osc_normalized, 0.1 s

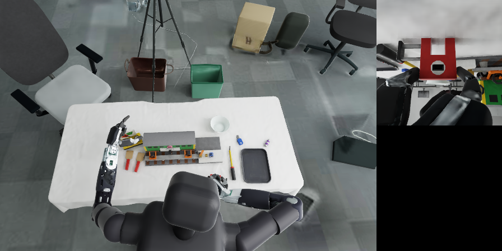R 275 -151 57, 79 -5 -62, 6 100 0, 55, tips 17 4 126, 21 86 147, 6 39 86, -11 34 83, -29 33 81. L 457 279 247, 73 -66 -19, 64 56 52, 97, tips -35 -22 121, -43 99 140, -11 34 85, 6 36 82, 22 39 80. Camera -10 -12 1197, 46 2 -89, 7 -100 2

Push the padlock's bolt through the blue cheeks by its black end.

[0.002, 0.000, 0.080, 0.000, 0.000, 0.000, 0.84, 0.000, 0.000, 0.000, 0.000, 0.000, 0.000, 0.000, 0.000, 0.000, 0.000, 0.000, 0.000, 0.000, 0.000, 0.000, 0.000, 0.000, 0.000, 0.000, 0.000, 0.000, -1.00, 0.000, 0.000, 0.000, 0.000, 0.000, 0.000, 0.000, 0.000, 0.000, 0.000, 0.000, 0.000, 0.000, 0.000, 0.000]
